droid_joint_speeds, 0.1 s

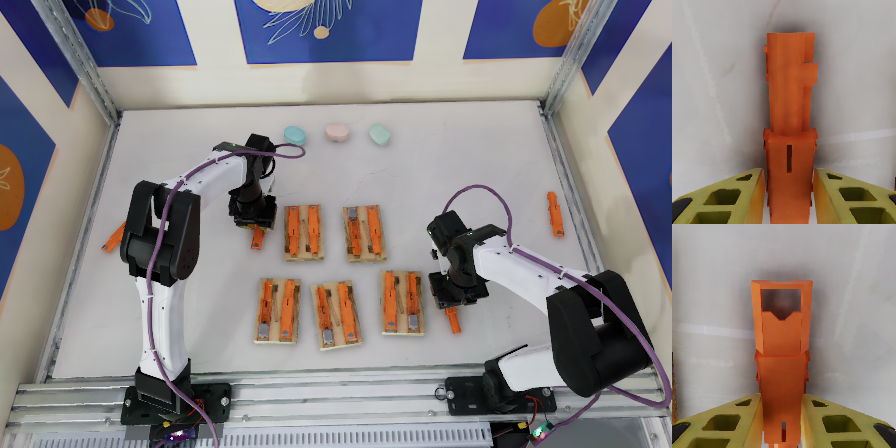R joints 22 79 39 -50 1 15, 185 -236 20, 1 -1 -100, 13 -99 1, 18. L joints -19 122 91 -57 1 -10, 382 172 17, 1 -1 -100, -13 -99 1, 22. Camera -178 -4 954, 51 0 -86, -3 -100 -2

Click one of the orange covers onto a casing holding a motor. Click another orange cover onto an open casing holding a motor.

[0.00, -0.13, 0.20, -0.32, 0.00, 0.00, 0.90, 0.00, -0.08, 0.17, -0.25, 0.00, 0.00, 0.90]
